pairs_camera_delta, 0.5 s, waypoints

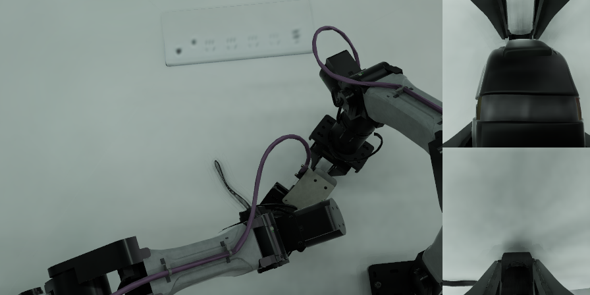R 184 38 1044, -27 57 78, 80 58 -14, 23. L 132 101 1014, 29 -21 93, 80 58 -12, 48. Camera 1053, 0 -21 -98

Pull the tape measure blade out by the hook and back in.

R: position x=+49 y=-67 z=+12 rotation rx=+0.0 ry=-0.1 rz=+0.1 grip=-6 | L: position x=-1 y=+1 z=+2 rotation rx=-0.5 ry=-0.1 rz=+0.1 grip=-43
